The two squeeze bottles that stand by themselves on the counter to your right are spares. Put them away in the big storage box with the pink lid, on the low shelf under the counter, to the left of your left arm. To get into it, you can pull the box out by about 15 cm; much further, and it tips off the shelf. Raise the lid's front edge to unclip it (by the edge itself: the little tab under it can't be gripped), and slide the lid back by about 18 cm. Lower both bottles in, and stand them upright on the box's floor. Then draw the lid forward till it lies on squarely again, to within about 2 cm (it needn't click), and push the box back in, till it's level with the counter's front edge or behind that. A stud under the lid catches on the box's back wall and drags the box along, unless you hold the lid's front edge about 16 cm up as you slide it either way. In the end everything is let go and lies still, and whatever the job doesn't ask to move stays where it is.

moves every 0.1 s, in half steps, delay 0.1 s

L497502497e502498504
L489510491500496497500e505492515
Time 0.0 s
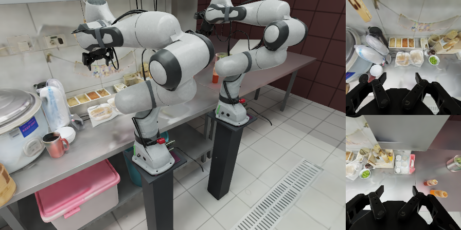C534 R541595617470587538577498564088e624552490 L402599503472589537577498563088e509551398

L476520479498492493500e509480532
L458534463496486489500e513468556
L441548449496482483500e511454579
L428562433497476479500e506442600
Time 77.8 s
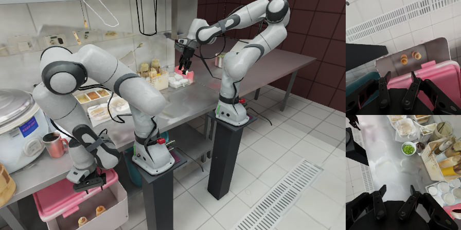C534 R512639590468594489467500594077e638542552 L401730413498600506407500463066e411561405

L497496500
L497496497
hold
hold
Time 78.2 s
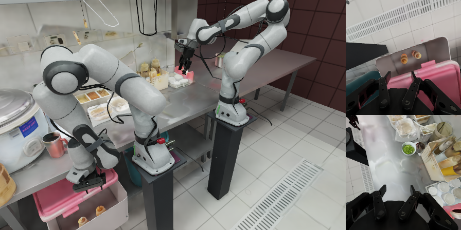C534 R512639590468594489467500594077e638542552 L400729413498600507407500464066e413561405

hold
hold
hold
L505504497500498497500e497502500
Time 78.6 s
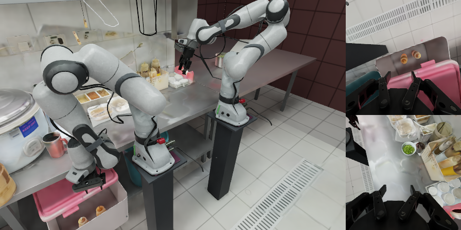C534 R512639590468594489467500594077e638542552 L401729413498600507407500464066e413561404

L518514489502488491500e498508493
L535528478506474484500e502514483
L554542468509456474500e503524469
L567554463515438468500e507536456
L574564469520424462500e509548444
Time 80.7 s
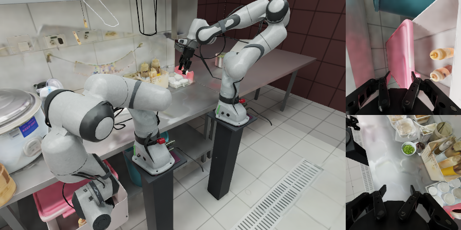C534 R512639590468594489467500594077e638542552 L386735411444549567528587460066e434584373

L509536502504494490500
L510536504504494490500
L510536504504494490500
L510534504502496491500
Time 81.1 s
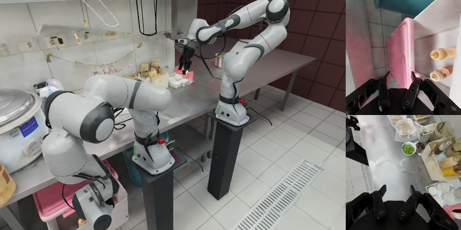C534 R512639590468594489467500594077e638542552 L386736411443548566530587462066e434585372

L509528502501498493500
L507520501
L503510500
hold
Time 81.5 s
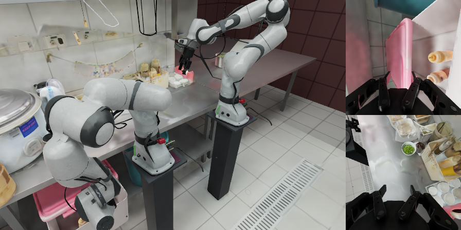C534 R512639590468594489467500594077e638542552 L387740412443549566532587463066e433588372

hold
hold
L504496498
L504496498
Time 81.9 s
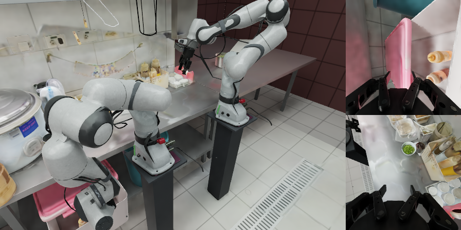C534 R512639590468594489467500594077e638542552 L387740412444550566533587463066e432588372

L501494498
L501494498
L500492500
L502494501
L502494501
L503494503
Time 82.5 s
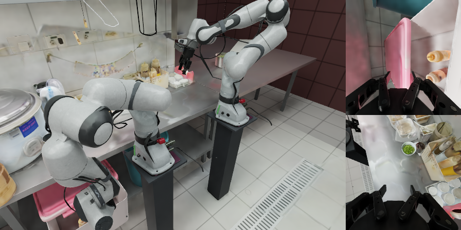C534 R512639590468594489467500594077e638542552 L387740411444550566533587462066e432588372

L502496504
L503496503
hold
hold
hold
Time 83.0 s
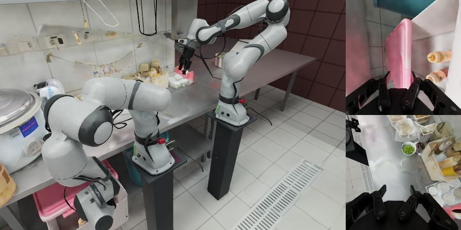C534 R512639590468594489467500594077e638542552 L387739412444550566533587462066e433588372

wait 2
L487518512503500503505
L473536525505498504505
L462554538508496507509
L451572545509496508505
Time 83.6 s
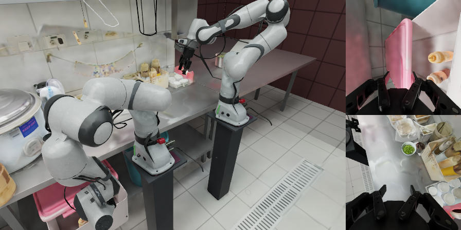C534 R512639590468594489467500594077e638542552 L386740414443549566533587464072e432590372

L447580549511498512500
L445584548511498515500
L447574546508500515500
L448560542507500514500
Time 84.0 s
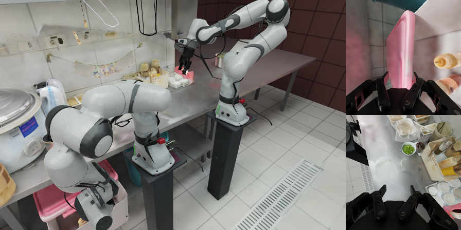C534 R512639590468594489467500594077e638542552 L380748421441544568531590469076e431600372

L460542528505500512500
L471528515502500510500
L480520504501500508500
L484514500502498507500
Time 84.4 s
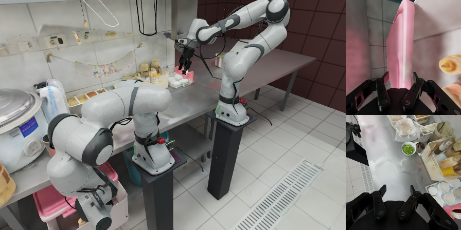C534 R512639590468594489467500594077e638542552 L377752424441541569529591470076e430606372

L486512501502500507486
L488510505502500507486
L490508505502500507471
L495506506502500504481
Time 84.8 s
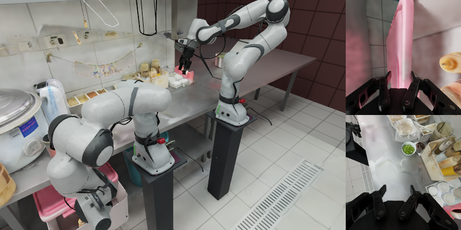C534 R512639590468594489467500594077e638542552 L376752424440540569527592471062e430607372

L499498502506500508460
L500488500512500513467
L500478500515500516460
L503472503518502516468
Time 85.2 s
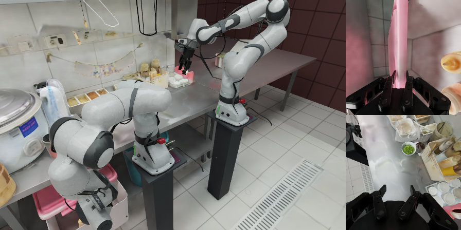C534 R512639590468594489467500594077e638542552 L375752424437535569524594474032e431610372

L506468502515502513469
L506464502515502510470
L507454501512502508470
L509446502512504508490
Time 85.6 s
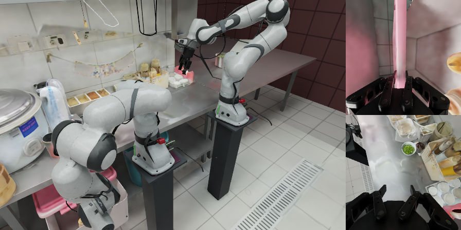C534 R512639590468594489467500594077e638542552 L374749424435528571518596479029e432611371

L510430501510504506490
L511416502509504505490
L514402502510506504490
L517394502509506502490
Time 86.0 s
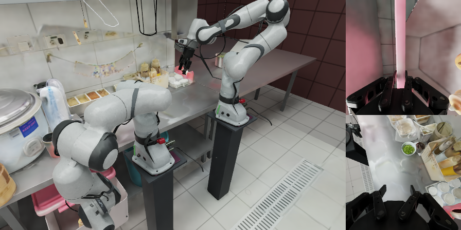C534 R512639590468594489467500594077e638542552 L374743424434523571515597482027e433608370

L520390499509506502490
L523390498509504502490
L532390491507504501490
L540392482506504500490
